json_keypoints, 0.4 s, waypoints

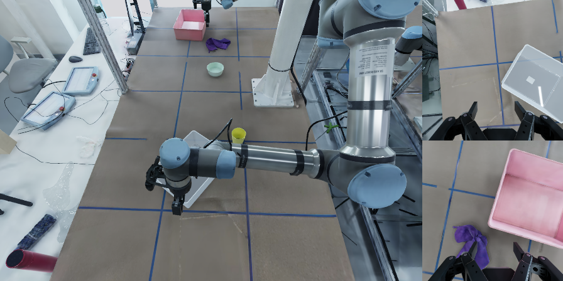R 455 -625 134, 2 0 -100, 17 -99 0, 87. L 478 823 250, 5 4 -100, -10 -99 -5, 88. Camera 350 1093 1018, 3 -57 -82, -100 -3 -2
{"right": {"points": [452.4, -625.2, 254.4, 445.8, -572.0, 134.4, 464.3, -677.8, 134.5]}, "left": {"points": [471.5, 818.4, 369.3, 472.8, 769.8, 247.1, 483.2, 876.8, 252.1]}}

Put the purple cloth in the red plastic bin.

{"right": {"points": [411.9, -554.8, 235.4, 398.1, -502.7, 115.5, 425.3, -606.7, 115.3]}}
